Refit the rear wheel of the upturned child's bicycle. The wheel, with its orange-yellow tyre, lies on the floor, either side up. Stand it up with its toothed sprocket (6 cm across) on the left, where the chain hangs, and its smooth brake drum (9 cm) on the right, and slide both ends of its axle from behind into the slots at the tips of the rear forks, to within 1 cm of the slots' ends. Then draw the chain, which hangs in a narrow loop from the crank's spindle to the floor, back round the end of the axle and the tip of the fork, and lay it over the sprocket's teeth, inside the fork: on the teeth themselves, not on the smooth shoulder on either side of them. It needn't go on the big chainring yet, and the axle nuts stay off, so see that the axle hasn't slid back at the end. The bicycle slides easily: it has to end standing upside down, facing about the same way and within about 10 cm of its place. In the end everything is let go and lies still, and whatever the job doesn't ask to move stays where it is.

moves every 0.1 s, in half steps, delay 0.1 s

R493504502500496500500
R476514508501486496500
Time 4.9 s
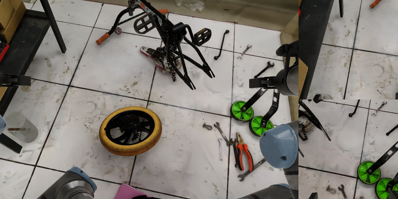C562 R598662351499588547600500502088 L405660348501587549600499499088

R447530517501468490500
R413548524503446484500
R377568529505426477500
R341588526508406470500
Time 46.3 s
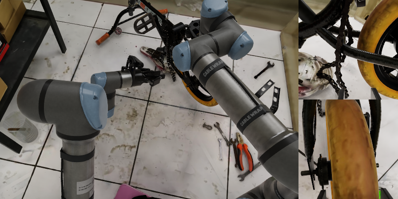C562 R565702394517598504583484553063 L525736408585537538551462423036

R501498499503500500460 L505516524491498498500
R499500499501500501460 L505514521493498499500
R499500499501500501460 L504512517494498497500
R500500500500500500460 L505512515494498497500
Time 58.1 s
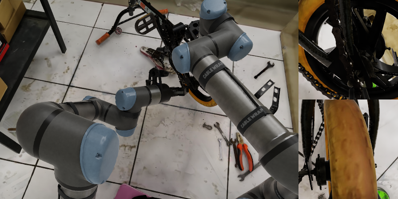C562 R566701394518598505583482553045 L549721379579546540560432459011

L530480467490494502490
L526482472492496500490
L530484476493496502490
L532484480494496500490
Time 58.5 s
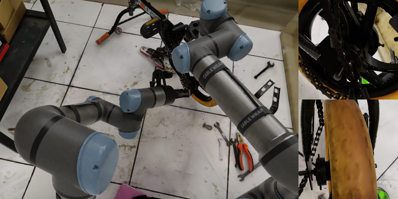C562 R566701394518598505583482553045 L553720376578548540562431463012

L533484484496496502490
L533486487
L532490491
L532492497
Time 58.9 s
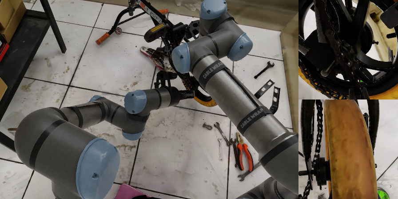C562 R566701394518598505583482553045 L556718374577549540563430465012

L530496500
L527500503
L526502504
L523502505
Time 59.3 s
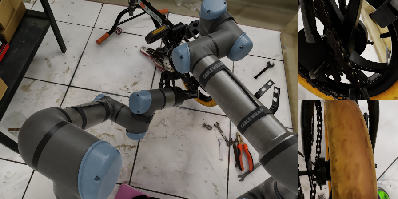C562 R566701394518598505583482553045 L560718374577550540563430466012

L519502503
L517502505
L516502503
L514502505
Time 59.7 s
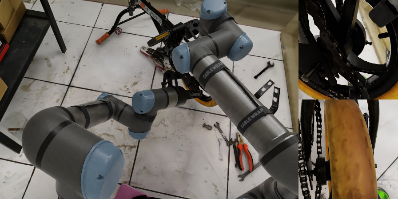C562 R566701394518598505583482553045 L562718374577550540563430466012

L513504504
L512504505
L510504504
L510502504
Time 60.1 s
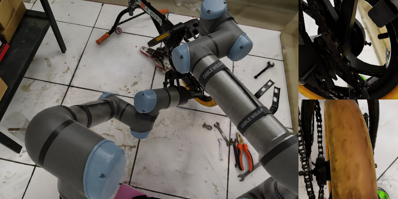C562 R566701394518598505583482553045 L564718375577550540563430466012

L510502504
L509502502
L509502502
L509502502
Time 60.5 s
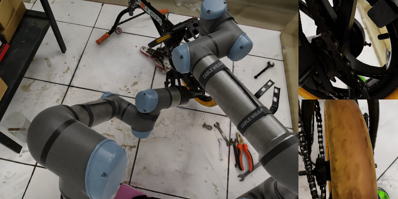C562 R566701394518598505583482553045 L565719375577550540563430466012

L509502502
L509502502
L509502502
L507502504
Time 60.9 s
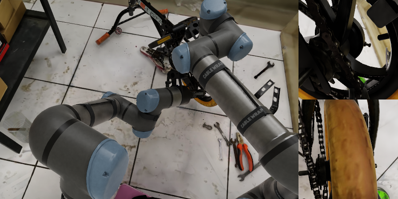C562 R566701394518598505583482553045 L566719376577550540563430466012

L507502504
L506502503
L504502501
hold
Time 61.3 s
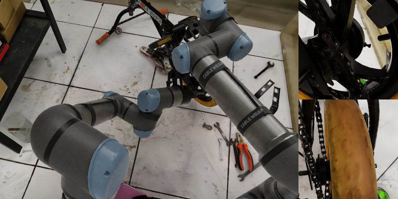C562 R566701394518598505583482553045 L567719376577550540563430466012

hold
hold
hold
hold
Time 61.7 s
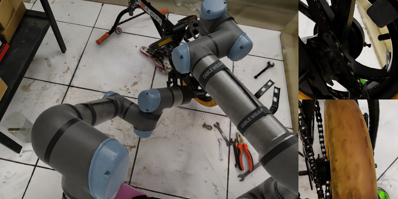C562 R566701394518598505583482553045 L567719376577550540563430466012

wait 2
L503506500
L504512501
L504518501
L503522500501500501490
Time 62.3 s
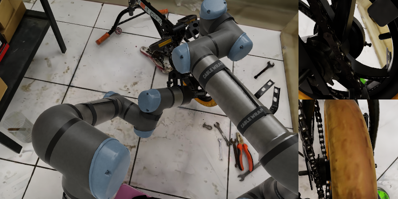C562 R566701394518598505583482553045 L567720376577550540563430466012

L501520501
L500520500504500504490
L499520501506500505490
L499520501506500505490
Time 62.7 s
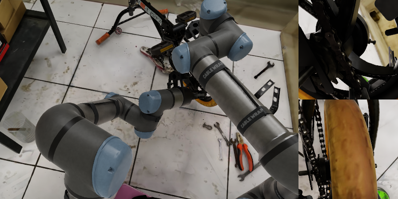C562 R566701394518598505583482553045 L568722376577550541563431465012

L496520502507500507490
L496520502507500507490
L496518502509500505490
L496516502507500504490
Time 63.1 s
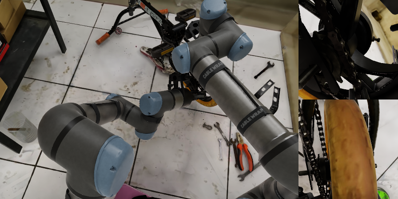C562 R566701394518598505583482553045 L567724377575550542565434463012

L497516503507500504490
L497514503506500505490
L497514503506500505490
L496512502506500505490
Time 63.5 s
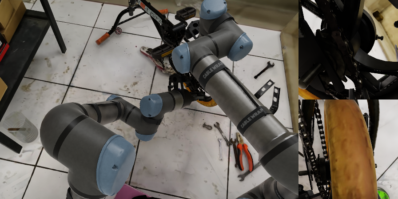C562 R566701394518598505583482553045 L567726377574550544566436461011

L496510502504500504490
L496510502504500504490
L497510500
L499510501
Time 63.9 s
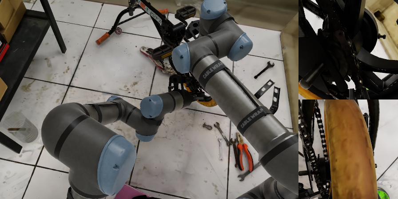C562 R566701394518598505583482553045 L567727377573551545567438460011

L499510501503500503490
L499510501504500504490
L497510503504500504490
L497508503504500504490
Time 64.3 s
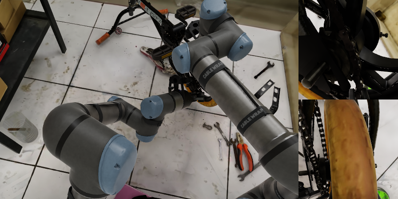C562 R566701394518598505583482553045 L567728378573551546568439459011

L496508502504500504490
L496508502506500503490
L496508502
L497506500
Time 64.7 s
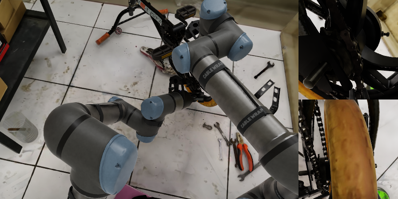C562 R566701394518598505583482553045 L566729378572551547569441458011

L497506500
L500504500
L500504500
hold
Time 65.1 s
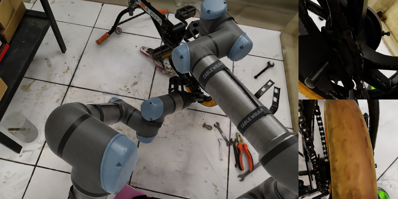C562 R566701394518598505583482553045 L566729378572550548569442457011

hold
hold
hold
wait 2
L500500500499500501517
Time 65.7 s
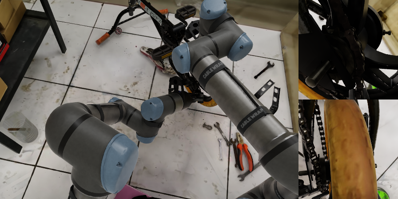C562 R566701394518598505583482553045 L566730378572551548569442457011

L500500500499500501517
L500500500500500500517
L500496500500500500517
L500494500501500499513
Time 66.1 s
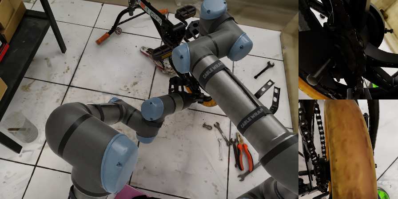C562 R566701394518598505583482553045 L566730378572551547570442458022

L500494500
L500496500
hold
hold
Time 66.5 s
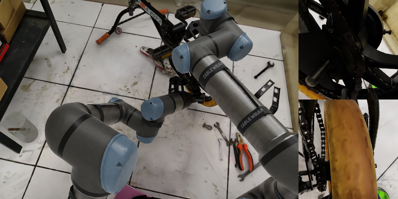C562 R566701394518598505583482553045 L566730378572551547569442457029

hold
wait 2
R499500501500504500490
R497500503
R497500503500506500490 L490496496
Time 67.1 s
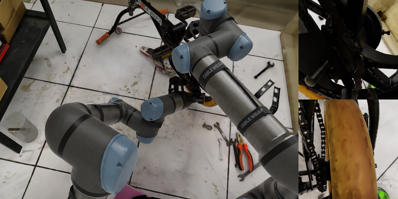C562 R566701394518598505583482553045 L566729378572550547569442457029

R496500504500506500490 L483490490
R496500504500506500490 L474482484
R496500504 L469476480
R496500502 L474478484
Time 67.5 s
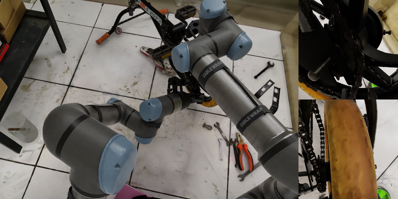C562 R565701395518598504584482551045 L565729377572551547569442457029

R496500502500502503540 L472478483
R497500500500502503540 L471478482
R497500500500502503540 L469476480
R497500500500500500540 L474478481
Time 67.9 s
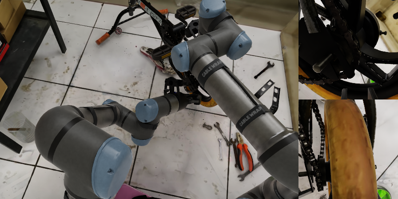C562 R565701395518598504585482550047 L561726375572551547569442457029

R499488499500500500538 L477480484
R499478499500500500522 L480480487
R497466497499500499507 L481480488
R494460497 L483480490
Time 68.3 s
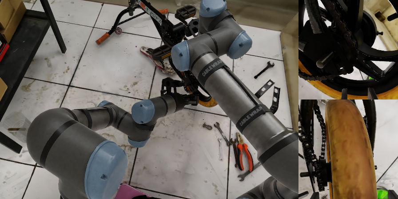C562 R565700395518598504585483550086 L558724373572551547569442457029

R493458496 L485482489
R493458496 L487484491
R494462497 L490486493
R494466497 L491486495
